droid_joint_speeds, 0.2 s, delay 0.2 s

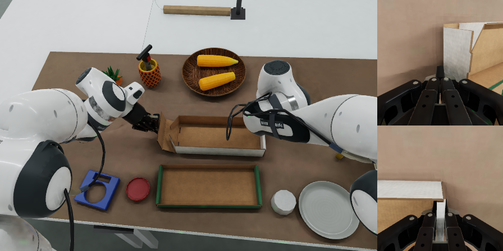R joints 29 20 -8 -115 -2 134 23, 551 -150 23, 0 -2 -100, 5 -100 2, 10. L joints -23 10 15 -130 -49 130 30, 511 235 47, -3 -52 -85, 0 -85 52, 1. Camera -4 16 949, 52 10 -85, 10 -99 -6

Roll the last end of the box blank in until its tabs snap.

[0.00, 0.00, 0.00, 0.00, 0.00, 0.00, 0.00, 1.00, -0.06, -0.05, -0.03, 0.03, 0.05, 0.00, -0.15, 1.00]
